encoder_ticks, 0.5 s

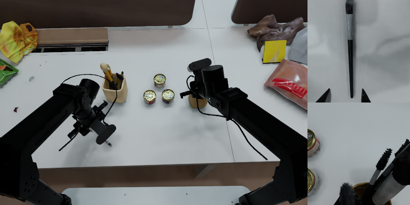R joints 20 95 65 -14 5 0, 435 -157 123, 68 19 -71, 29 -96 2, 11. L joints -14 97 67 -59 -1 117, 291 231 62, -1 0 -100, -74 67 0, 29. Camera -10 7 849, 45 0 -89, -1 -100 0
2273,3124,2789,1892,2104,2051,11,1884,3149,2812,1375,2033,3385,29

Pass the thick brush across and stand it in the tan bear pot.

2274,3124,2791,1893,2120,2051,7,1884,3149,2812,1375,2033,3385,30
